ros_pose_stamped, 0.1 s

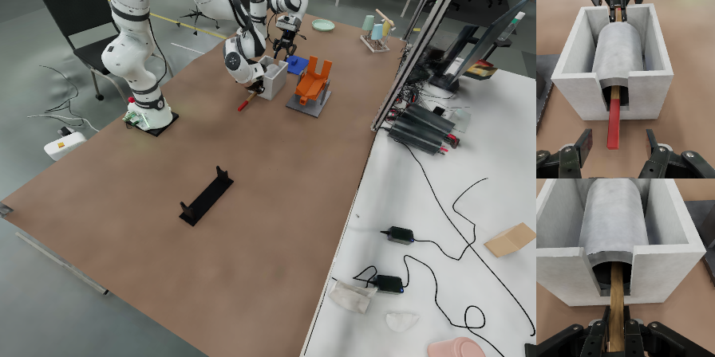R 333 -108 52, 2 64 -77, 100 -3 0, 17. L 329 184 101, -1 -71 -70, -100 3 -2, 65. Camera 854 -1140 861, -21 54 -82, 89 45 7
right_pose: {position: {x: 0.3331, y: -0.1084, z: 0.0516}, orientation: {x: -0.676, y: -0.654, z: -0.242, w: 0.238}}
right_gripper: {position: 0.0168}
left_pose: {position: {x: 0.3290, y: 0.1838, z: 0.1007}, orientation: {x: 0.641, y: -0.664, z: 0.274, w: 0.272}}
left_gripper: {position: 0.0648}

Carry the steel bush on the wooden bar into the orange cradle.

right_pose: {position: {x: 0.3320, y: -0.1092, z: 0.0545}, orientation: {x: -0.675, y: -0.654, z: -0.244, w: 0.238}}
right_gripper: {position: 0.0004}
left_pose: {position: {x: 0.3371, y: 0.1655, z: 0.0684}, orientation: {x: 0.645, y: -0.663, z: 0.266, w: 0.273}}
left_gripper: {position: 0.0654}
